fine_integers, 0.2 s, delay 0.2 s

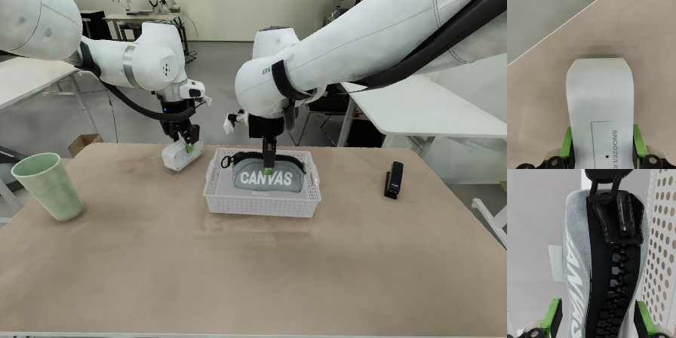R 568 -40 66, 0 0 -100, 100 -5 0, 67. L 667 229 57, 0 0 -100, -49 -87 0, 48. Camera 26 8 485, 78 -1 -63, 0 -100 2
56752,-3981,6608,22810,21595,28,6665,66694,22933,5667,-30363,7941,14,4789

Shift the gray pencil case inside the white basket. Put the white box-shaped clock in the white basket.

56749,-4686,11894,23102,21239,49,6695,65157,20472,10503,-29986,9350,-8,795
